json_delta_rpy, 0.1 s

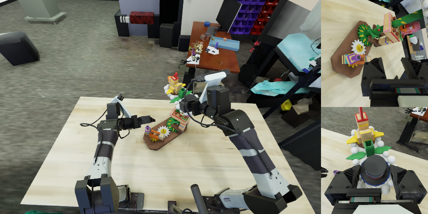R 401 -71 363, 81 30 -51, 36 -93 2, 78. L 346 140 245, 45 -78 -43, -28 -59 76, 51. Camera -58 76 865, 63 1 -78, 4 -100 2

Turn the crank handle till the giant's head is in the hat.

{"right": {"position": {"x": -1.8, "y": -0.8, "z": -1.8}, "rotation": {"roll": -0.4, "pitch": 0.9, "yaw": 0.0}, "grip": 0.89}, "left": {"position": {"x": 0.9, "y": 5.8, "z": -9.2}, "rotation": {"roll": 5.3, "pitch": -3.2, "yaw": -3.0}, "grip": 0.53}}
